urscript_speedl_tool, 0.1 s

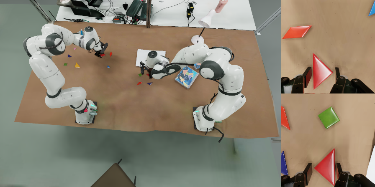R 90 1161 565, 0 100 0, -5 0 100, 51. L -415 1161 802, 0 100 0, -39 0 -92, 51. Camera 1172, 0 95 31, 100 0 0

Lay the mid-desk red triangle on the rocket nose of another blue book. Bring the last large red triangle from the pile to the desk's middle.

speedl(in_tool([0.001, 0.004, 0.005, 0.03, 0.01, 0.00]), a=5) # right
rq_move(223) # right
speedl(in_tool([0.000, 0.000, 0.000, 0.00, 0.03, 0.00]), a=5) # left
rq_move(224) # left
